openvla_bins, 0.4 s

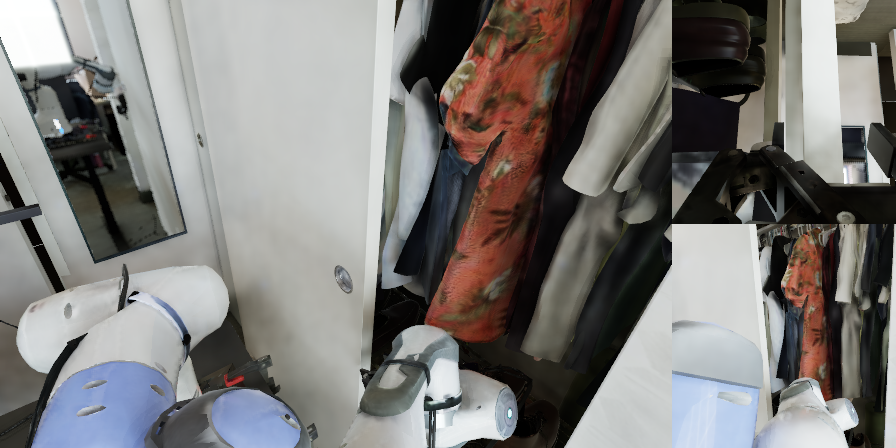R 89 319 880, -50 12 86, -80 32 -51, 62. Camera 737, 0 -84 -54

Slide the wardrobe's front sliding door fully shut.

128 128 129 128 128 128 187
